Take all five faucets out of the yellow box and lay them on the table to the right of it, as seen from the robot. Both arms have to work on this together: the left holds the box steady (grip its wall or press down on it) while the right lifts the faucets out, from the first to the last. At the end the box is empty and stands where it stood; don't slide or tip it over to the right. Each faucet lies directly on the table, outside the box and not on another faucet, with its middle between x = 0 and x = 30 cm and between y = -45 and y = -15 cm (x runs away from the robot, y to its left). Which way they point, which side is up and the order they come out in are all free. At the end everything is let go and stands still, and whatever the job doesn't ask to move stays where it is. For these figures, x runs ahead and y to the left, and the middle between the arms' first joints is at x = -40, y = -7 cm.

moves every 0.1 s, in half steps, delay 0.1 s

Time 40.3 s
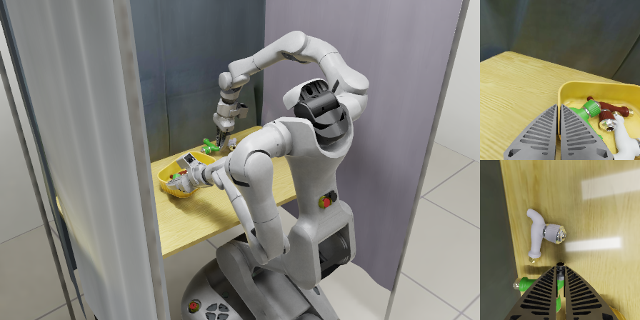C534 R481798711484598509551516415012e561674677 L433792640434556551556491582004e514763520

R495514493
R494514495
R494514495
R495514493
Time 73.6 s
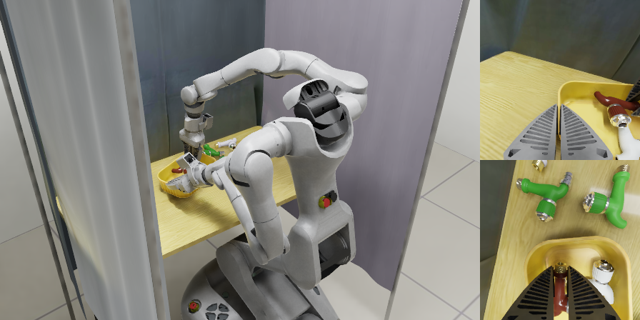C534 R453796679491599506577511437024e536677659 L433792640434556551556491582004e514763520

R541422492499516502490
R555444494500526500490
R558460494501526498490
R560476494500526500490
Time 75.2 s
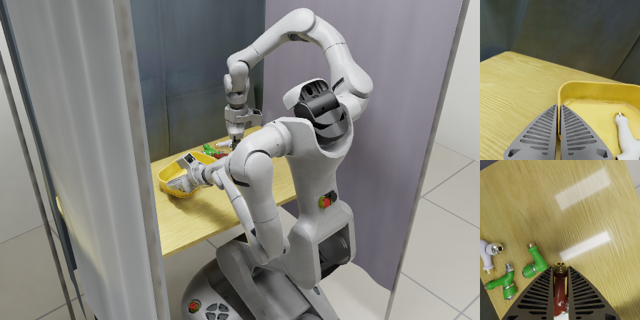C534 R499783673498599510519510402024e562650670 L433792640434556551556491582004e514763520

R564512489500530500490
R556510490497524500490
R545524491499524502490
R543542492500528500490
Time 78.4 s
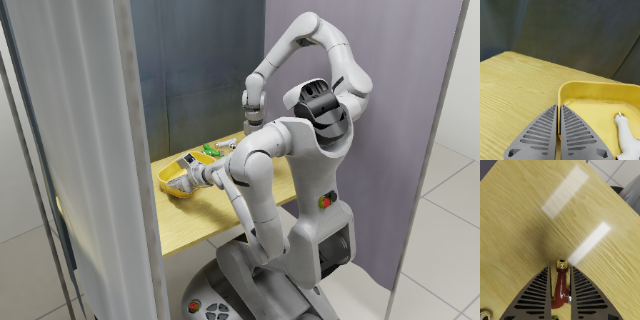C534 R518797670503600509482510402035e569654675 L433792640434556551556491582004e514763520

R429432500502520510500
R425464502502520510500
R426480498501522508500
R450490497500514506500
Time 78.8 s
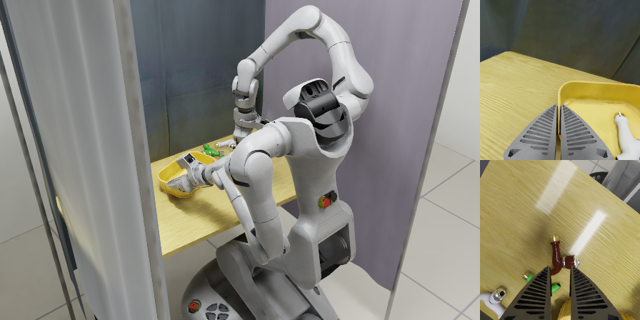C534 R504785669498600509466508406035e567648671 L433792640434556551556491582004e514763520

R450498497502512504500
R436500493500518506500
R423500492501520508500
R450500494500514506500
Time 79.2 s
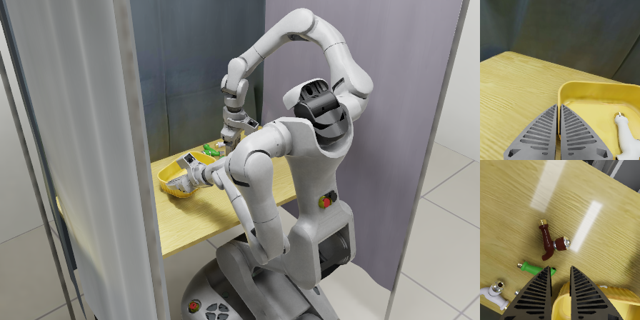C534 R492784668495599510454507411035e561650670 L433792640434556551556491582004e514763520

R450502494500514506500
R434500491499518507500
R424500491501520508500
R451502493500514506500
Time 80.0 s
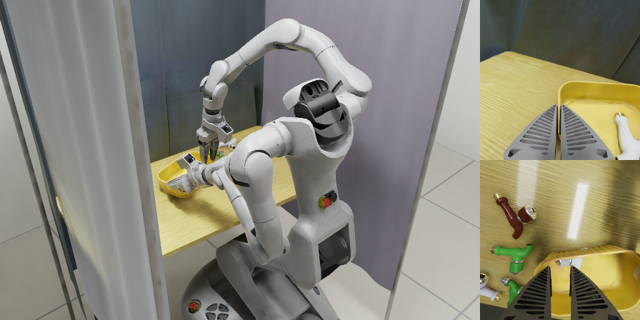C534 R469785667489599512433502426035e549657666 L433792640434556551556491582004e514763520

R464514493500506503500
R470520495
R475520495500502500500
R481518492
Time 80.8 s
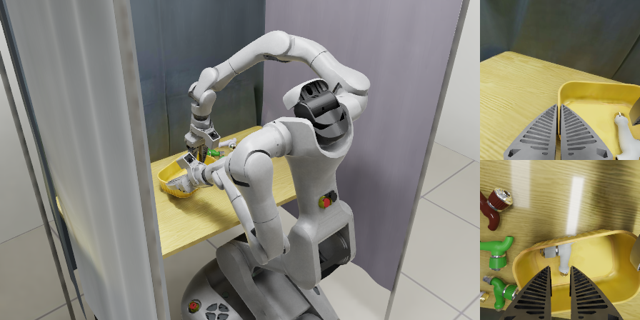C534 R458790667488598513429501430035e541666663 L433792640434556551556491582004e514763520

R490506494
R487506494
R490506494
R494504492
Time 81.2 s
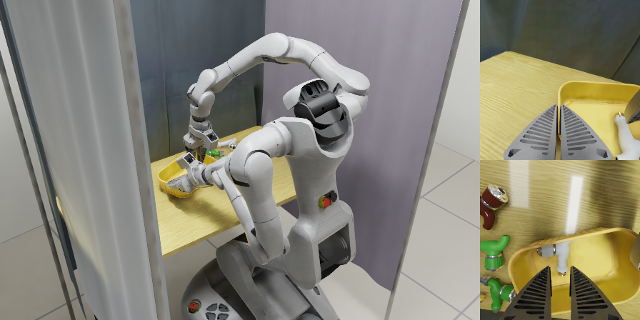C534 R457791667488598513428500430035e540668663 L433792640434556551556491582004e514763520

R497502495
R498500496
R498498496
R498498496
R498498496
hold
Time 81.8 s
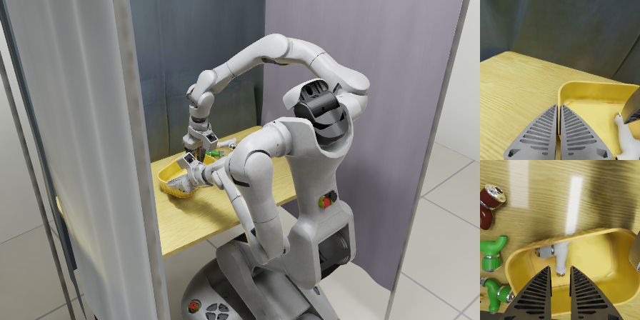C534 R456792666488598513428500430035e540669663 L433792640434556551556491582004e514763520

hold
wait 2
R499520502498502499500
R497542503497504497500
R499548502
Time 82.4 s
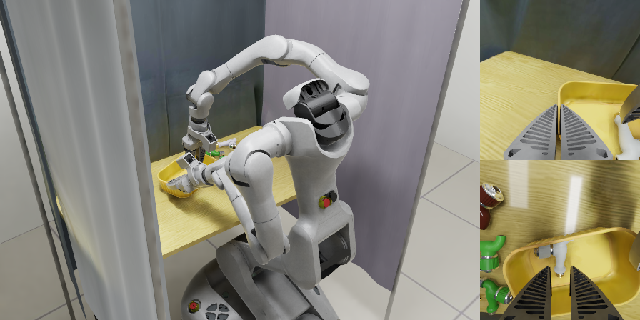C534 R456794666488598512428500431035e539671663 L433792640434556551556491582004e514763520

R502544504
R502534504
R502528504
R500524503
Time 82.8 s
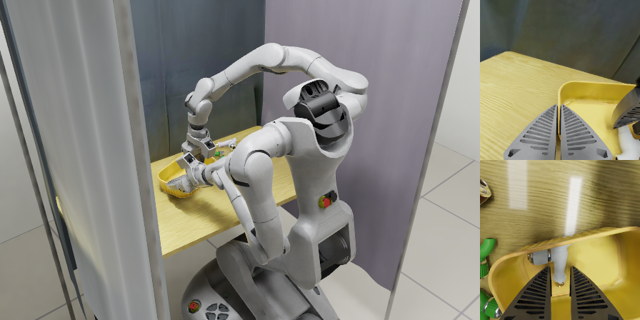C534 R455801666489599512427500431035e538677662 L433792640434556551556491582004e514763520

R500520503
R503512503500500500490
R503506503500500500490
R502504504
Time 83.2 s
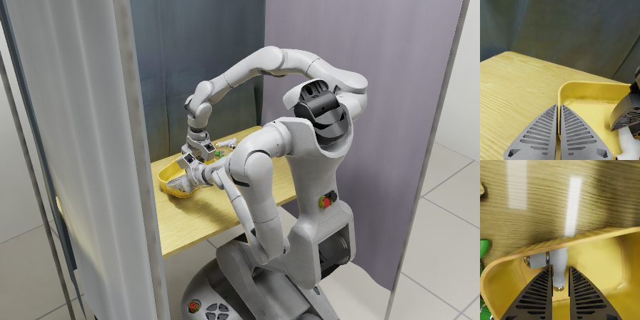C534 R455804666488599511428499431027e537679662 L433792640434556551556491582004e514763520

R502502504
R502502504
R502502504
R503502503501500498475
R502502501501500498475
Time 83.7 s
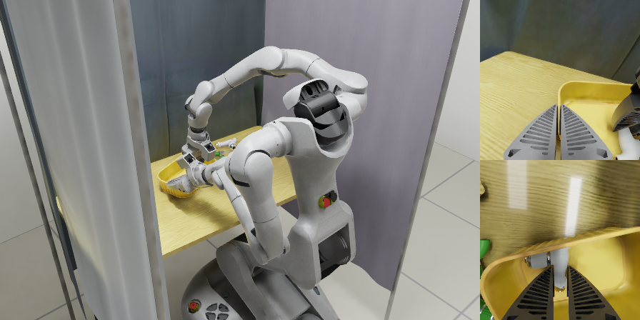C534 R455804667489599512427500431021e537679662 L433792640434556551556491582004e514763520

R502502501500500500482
R502502501500500500482
R502500501500500500482
R500496503
R499492504
R496484507
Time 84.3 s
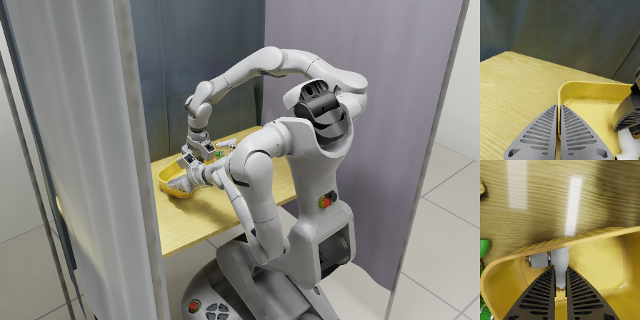C534 R455804667489599512428500431018e537679662 L433792640434556551556491582004e514763520

R492474512
R490460512
R489450509
R492464504
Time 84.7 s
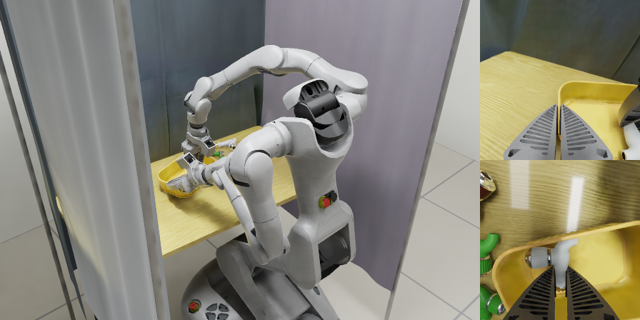C534 R455800669489599512428501431018e537678662 L433792640434556551556491582004e514763520

R492482501
R494492495
R495494493
R494494492
R492494494
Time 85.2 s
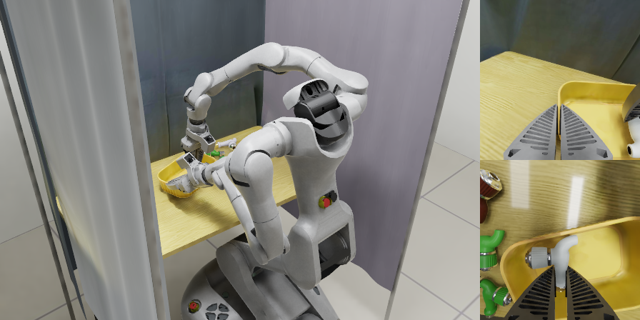C534 R455797670489599512428501431018e538676662 L433792640434556551556491582004e514763520

R495494496
R497496497
hold
hold
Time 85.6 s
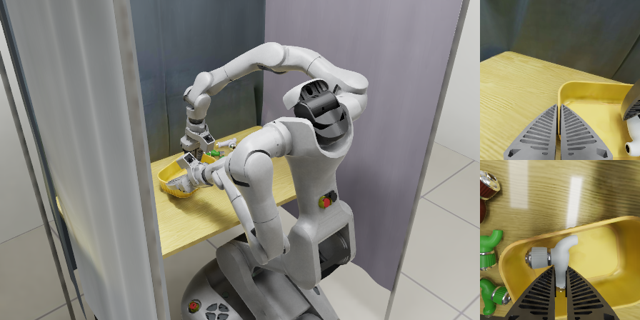C534 R454796670489599512428500431018e538676662 L433792640434556551556491582004e514763520

hold
R502478504
R505456510
R520436532
R534428550
R543452560
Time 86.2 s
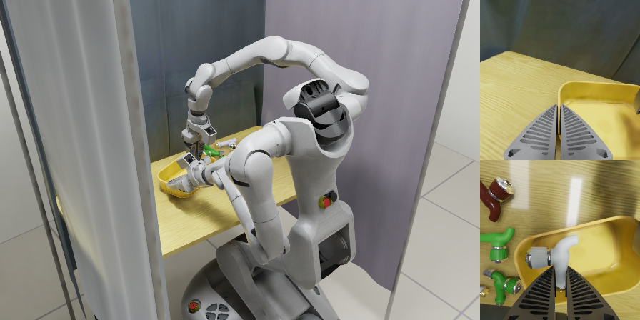C534 R456787673489599511428500431018e541671664 L433792640434556551556491582004e514763520

R549478563
R552492562
R532496540
R532500540
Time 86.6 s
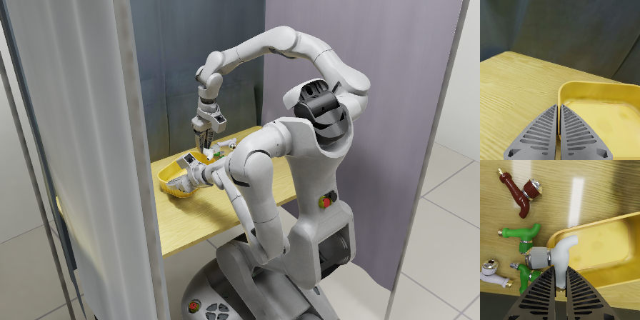C534 R465782683489599511427499431018e549665669 L433792640434556551556491582004e514763520

R544504550
R555504562
R534502540
R534502540
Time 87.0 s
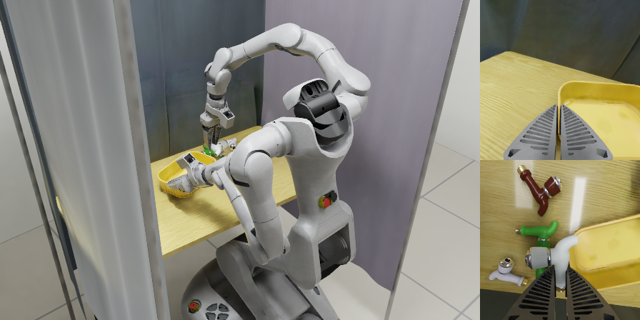C534 R472783692488599511427499431018e555664672 L433792640434556551556491582004e514763520

R544502550
R553504561
R533502538
R534502540
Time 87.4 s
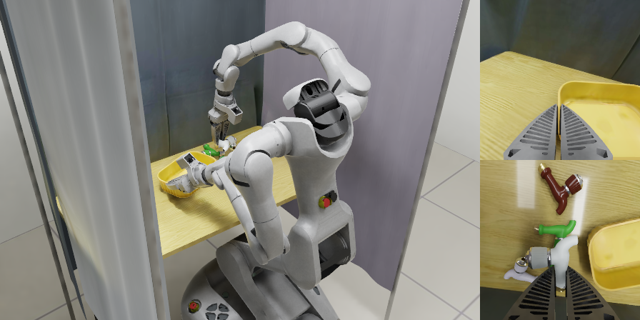C534 R480783700489599511428499431018e560664674 L433792640434556551556491582004e514763520

R544502553
R555502565
R535502543
R536502541
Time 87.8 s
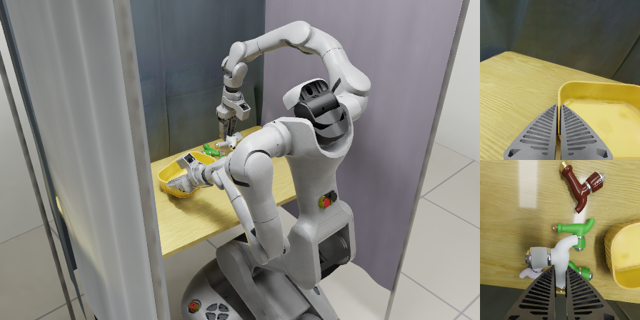C534 R487783709488599511428499431018e565664676 L433792640434556551556491582004e514763520

R545504552
R555504562
R537504539
R539510538
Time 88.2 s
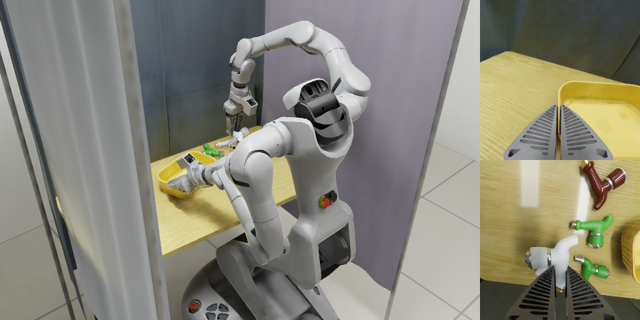C534 R495783718488599512428499431018e569666678 L433792640434556551556491582004e514763520

R548514549
R559518560
R540514536
R535530530
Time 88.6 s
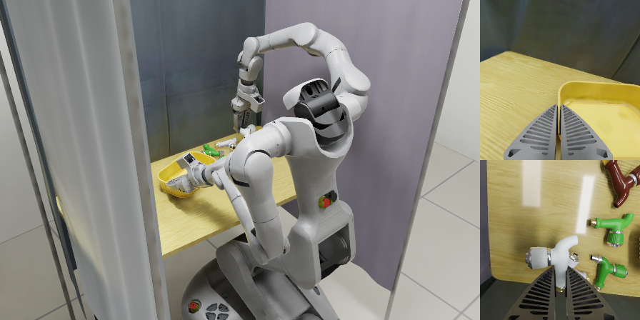C534 R502784727488599512428499431018e572668679 L433792640434556551556491582004e514763520

R537546537
R544554540
R532538524
R521536512
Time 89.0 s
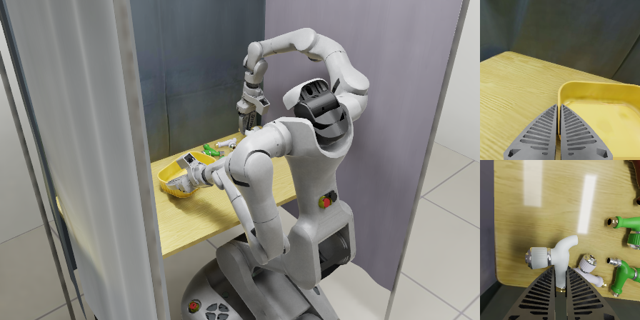C534 R507791733488599512428499431018e572674680 L433792640434556551556491582004e514763520

R513540509
R512540508
R512534508
R510528506
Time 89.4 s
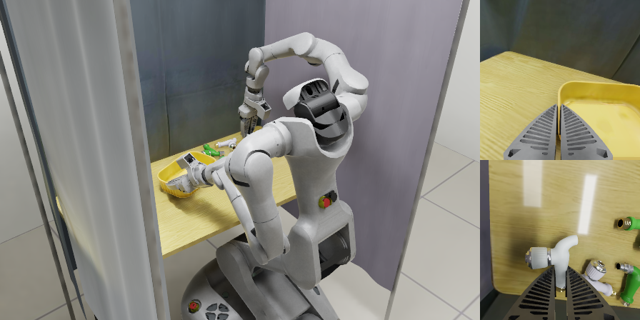C534 R509797734488599511427499431018e572677680 L433792640434556551556491582004e514763520

R509524505
R508520506
R508518506
R507516504
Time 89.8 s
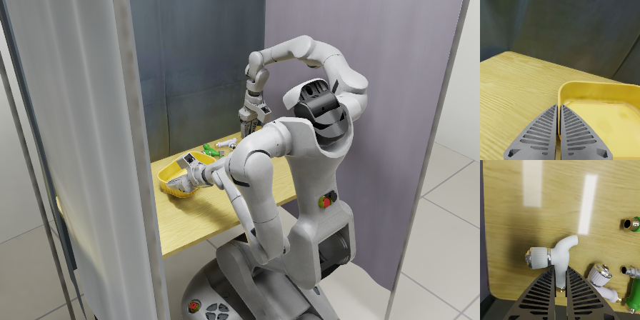C534 R509801734488599511427499431018e572680680 L433792640434556551556491582004e514763520

R507516504
R507516504
R507514504
R506508505501498498515
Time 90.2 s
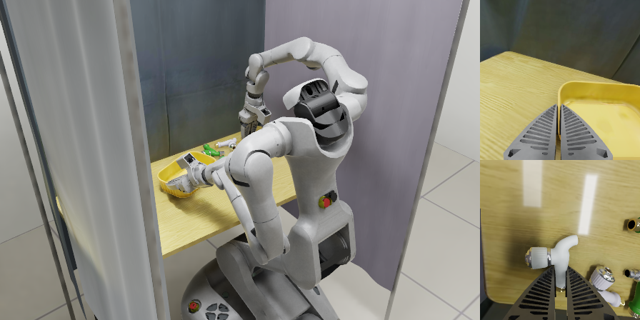C534 R509803734488599511427499431018e571681680 L433792640434556551556491582004e514763520

R506506505501498498515
R506504505501500498514
R507506504
R507506504
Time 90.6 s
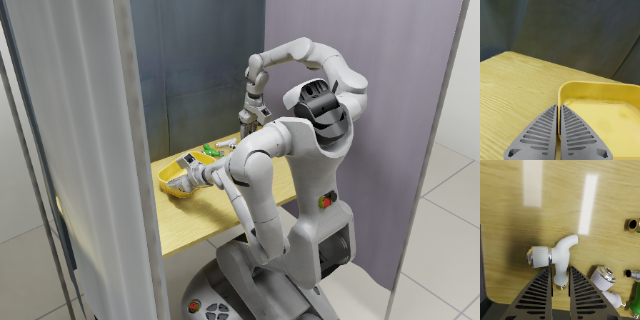C534 R509804734488599511427499431031e571681680 L433792640434556551556491582004e514763520

R506504502
R505502504
R503502503
hold
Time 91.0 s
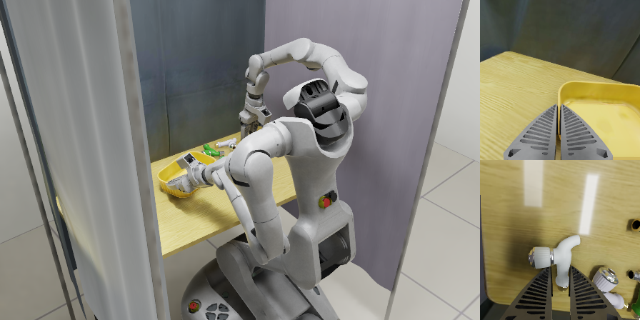C534 R510804735489599512427500431032e571681680 L433792640434556551556491582004e514763520

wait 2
R498476499 L500500500500500500520
R497454497 L500500500500500500520
R494432498 L500500500500500500513
R490422494
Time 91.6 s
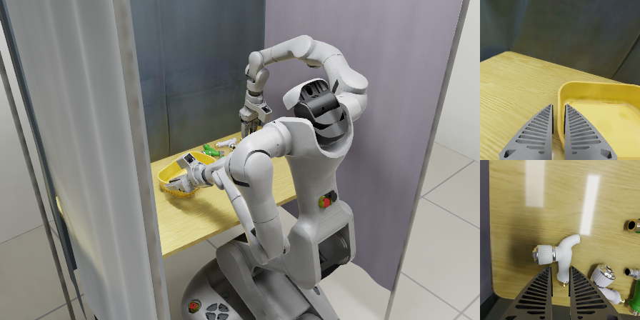C534 R510799735489599512428501431032e572678680 L433792640434556551556491582022e514763520

R491434495
R490434494 L504488498502500501500
R488426492 L508476494502500504500
R488438495 L508480494
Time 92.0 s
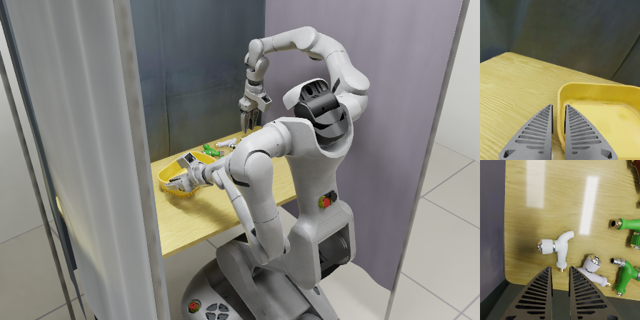C534 R510786734490599512428501431032e573671680 L433790640434555551556491582022e515763519

R490466497 L509472489503498505500
R491486498 L513462488506498508500
R491494495 L512466489505498507500
R492494494 L509472489503500505500
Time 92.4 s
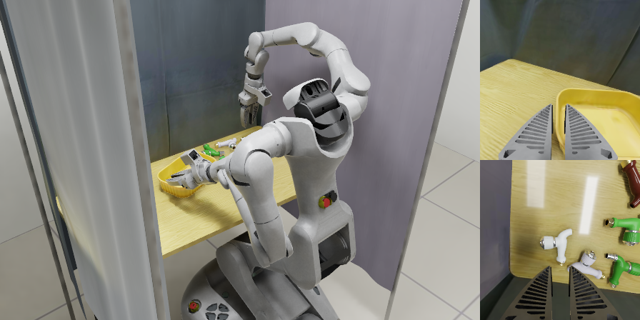C534 R509781734490599512428501431032e573668680 L435784638432551552556491582022e516762517

R492494494 L508474491503500505500
R491494495 L506478492e519496493
R495496496 L506482492502498504500e521496497
R497498497 L510488495
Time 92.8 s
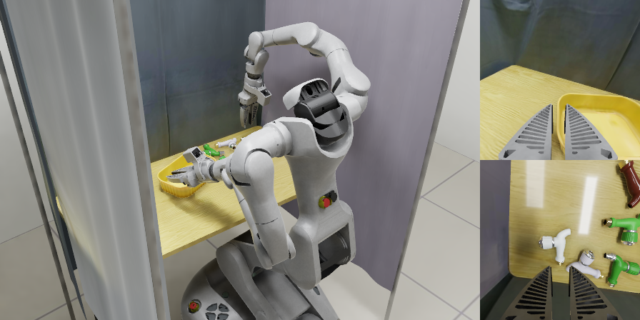C534 R509781734489599512428500431032e573668679 L437779636430548553556492583022e518762515

L505490497
L503490497502500501500
L504490495
L504490495500500503500
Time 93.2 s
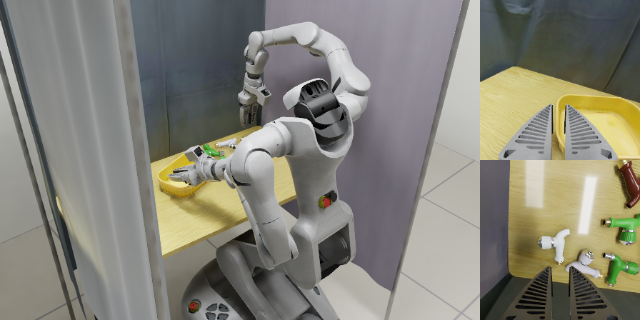C534 R509780733489599512427500431032e573668679 L438777636429547553556491583022e519762514

Re493492496 L504492495
Re493492496 L503496497
hold
hold
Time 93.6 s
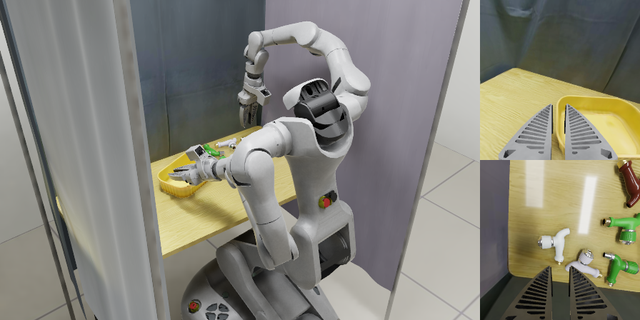C534 R508780733489599512427500431032e573667679 L438776636429546553556491582022e520761513

hold
hold
hold
hold
hold
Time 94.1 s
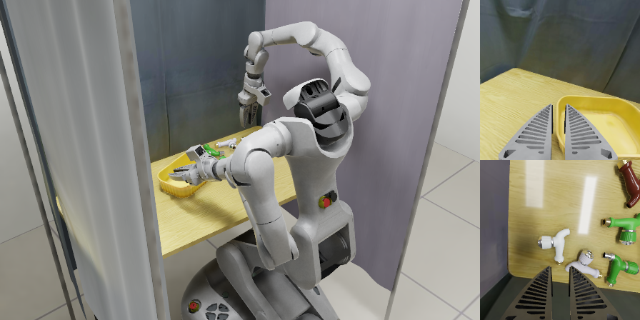C534 R509780733489599512428500431032e573667679 L438776635429546553556492583022e520761513

hold
hold
hold
hold
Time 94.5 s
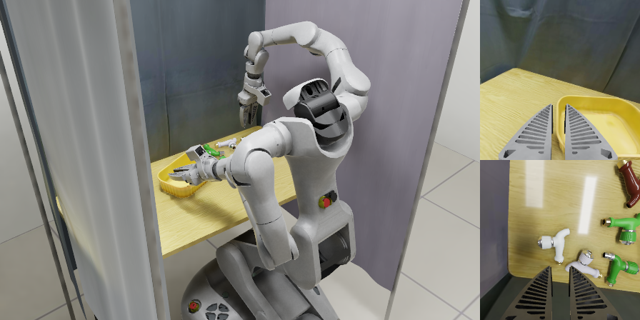C534 R509780733489599512427500431032e573667679 L438776635429546553556492583022e520761513

hold
hold
hold
hold
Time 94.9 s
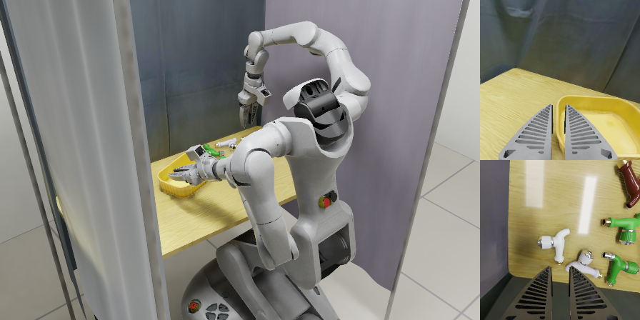C534 R509780733489599512427500431032e573667679 L438776635429546553556492583022e520761513

done
